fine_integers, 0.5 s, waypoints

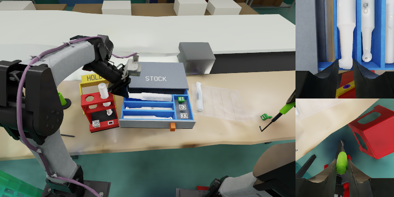R 222 -393 312, 44 -21 -87, -45 -89 -1, 17. L 347 97 149, 5 -69 -72, -100 -5 -2, 23. Camera -69 -6 628, 64 3 -77, 7 -100 2
22179,-39346,31178,28594,-6894,7421,1667,34669,9677,14909,18193,-17480,7538,2341

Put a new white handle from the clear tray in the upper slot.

22180,-39363,31167,28585,-6889,7441,0,34573,9584,14589,18146,-17449,7554,0
